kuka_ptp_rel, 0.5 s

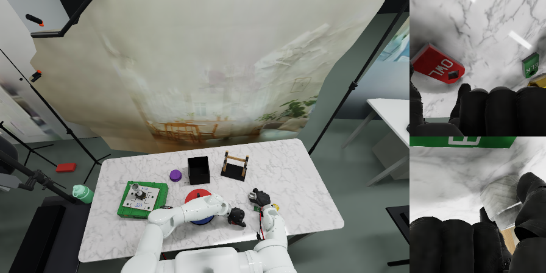R joints -108 -76 105 -87 -55 -14 4, 415 -340 15, 48 65 -58, -80 60 1, 43, tips -3 -108 204, -2 -166 202, -9 -122 125, 3 -126 100, 12 -120 79. L joints 39 -89 4 -66 95 -36 17, 279 -202 19, -1 -1 -100, -15 -99 1, 70, tips -46 96 221, -37 180 206, -22 124 120, -8 125 110, 5 126 101. Camera -46 -7 1296, 62 -4 -78, -10 -99 -3

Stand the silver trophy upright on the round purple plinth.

R: PTP_REL {A1 0.08, A2 -0.08, A3 -0.04, A4 0.47, A5 -0.36, A6 -0.62, A7 -0.85}
R: GRIP(65.1)
R: SET_thumb({thumb_x -9.2, thumb_y 7.1, thumb_z 2.2})
R: SET_index({index_x -8.3, index_y -11.8, index_z 3.2})
L: GRIP(73.1)
